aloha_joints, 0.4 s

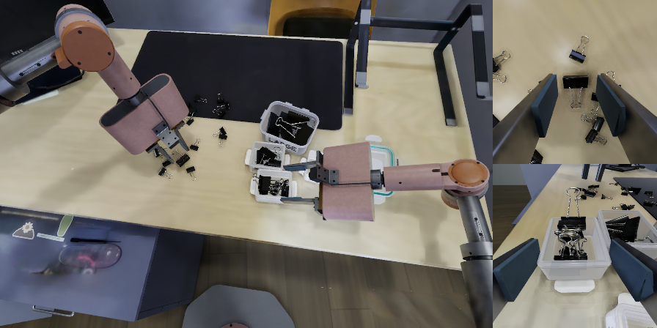R joints 124 -80 -99 -52 78 87 -94, 480 -126 45, 0 90 -44, 100 0 1, 64. L joints -136 -90 146 -64 -51 91 79, 527 129 52, -16 -20 -97, -79 61 0, 36. Camera 293 -95 569, 39 11 -91, 13 -99 -6
[-2.372, -1.574, 2.548, -1.115, -0.889, 1.581, 1.380, 0.46, 2.159, -1.396, -1.723, -0.908, 1.354, 1.516, -1.648, 0.82]

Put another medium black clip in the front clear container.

[-2.347, -1.581, 2.552, -1.092, -0.869, 1.546, 1.376, 0.56, 2.158, -1.394, -1.724, -0.907, 1.353, 1.517, -1.650, 0.76]
